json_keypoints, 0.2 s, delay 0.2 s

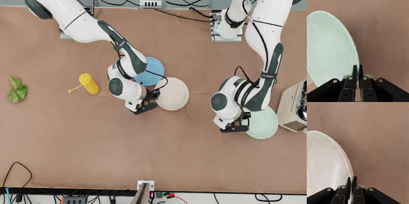R 517 42 77, -18 46 -87, 21 -85 -49, 7. L 634 500 81, 0 60 -80, -2 -80 -60, 6. Camera 868 33 1051, -32 0 -95, -1 100 0
{"right": {"points": [538.3, -13.6, 181.4, 513.8, 53.1, 83.8, 519.5, 30.1, 70.4]}, "left": {"points": [633.8, 428.0, 177.4, 634.1, 489.5, 73.6, 634.5, 510.6, 89.4]}}

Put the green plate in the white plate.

{"right": {"points": [491.5, 46.1, 179.2, 469.0, 110.8, 80.2, 473.1, 93.8, 70.2]}, "left": {"points": [634.1, 427.7, 177.6, 634.5, 492.0, 75.7, 634.8, 508.0, 87.8]}}
